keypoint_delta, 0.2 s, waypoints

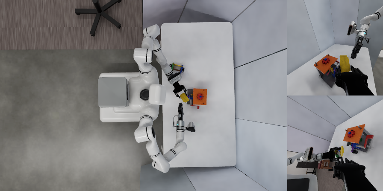R 281 1839 -14, 9 44 89, 36 82 -44, 12. L 295 1857 61, 52 42 -74, -84 10 -53, 43. Camera 2007, 0 100 3, 100 0 0

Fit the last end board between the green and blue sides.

R515502519499500501500500501 L500500500509499506491501494
